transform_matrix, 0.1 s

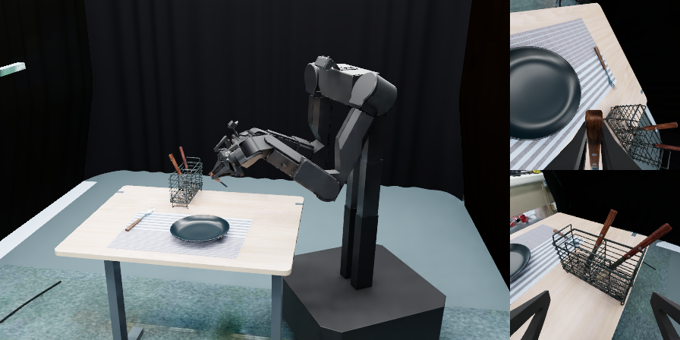R 449 -217 183, 95 3 -32, 3 -100 -1, 99. L 563 97 210, 75 -29 -59, 23 -73 65, 13. Camera 987 1689 829, -32 -88 -34, -94 34 0
right matrix: 0.324 0.027 0.946 0.449 0.002 -1.000 0.028 -0.217 0.946 -0.007 -0.324 0.183; gripper: 0.099
left matrix: 0.620 0.227 0.751 0.563 0.620 -0.728 -0.292 0.097 0.480 0.647 -0.592 0.210; gripper: 0.013

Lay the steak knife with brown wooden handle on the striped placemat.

left matrix: 0.626 0.332 0.706 0.568 0.653 -0.718 -0.242 0.131 0.427 0.612 -0.666 0.192; gripper: 0.000
